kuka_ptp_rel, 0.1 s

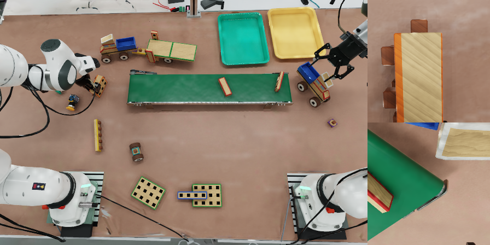R joints 20 14 -35 -118 33 96 19, 457 -513 205, -33 54 -78, -78 -62 -10, 83. L joints -3 15 0 -142 -2 157 18, 473 505 48, 0 0 -100, -32 -95 0, 44. Camera -22 4 1024, 31 4 -95, 1 -100 -4

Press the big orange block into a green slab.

R: PTP_REL {A1 1.82, A2 -3.45, A3 1.98, A4 -3.33, A5 -0.45, A6 3.62, A7 0.92}
R: GRIP(82.8)
L: PTP_REL {A1 -0.08, A2 -1.74, A3 0.06, A4 -0.03, A5 0.07, A6 -1.73, A7 -0.08}
L: GRIP(3.8)
